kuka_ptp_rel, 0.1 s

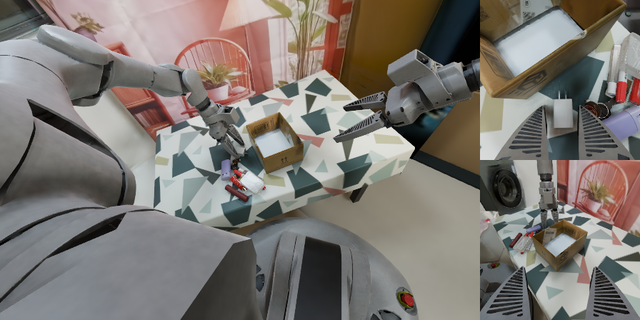R joints -10 -57 -42 -113 36 -41 54, 495 -9 211, 11 76 -64, 99 -14 0, 118. L joints -51 56 147 -69 -42 -13 -51, 494 361 25, 0 -32 -95, -100 0 0, 59. Base. Head 25 54. Camera 29 48 643, 52 36 -78, 32 -92 -22

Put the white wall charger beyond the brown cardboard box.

L: PTP_REL {A1 0.03, A2 0.00, A3 0.00, A4 0.36, A5 0.00, A6 0.00, A7 -0.01}
L: GRIP(48.1)
